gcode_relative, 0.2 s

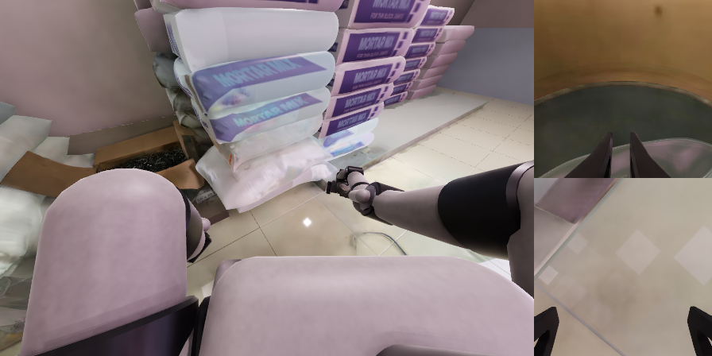R 590 -329 81, 33 -11 -94, -30 -95 0, 89. L 505 612 161, 57 52 -64, 67 -74 -1, 12. Base. Camera 66 61 738, 71 0 -71, 0 -100 -1

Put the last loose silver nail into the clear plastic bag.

T2 G91 G1 X-0.3 Y-1.8 Z20.6 A0.1 B0.2 C-0.2 S15.2
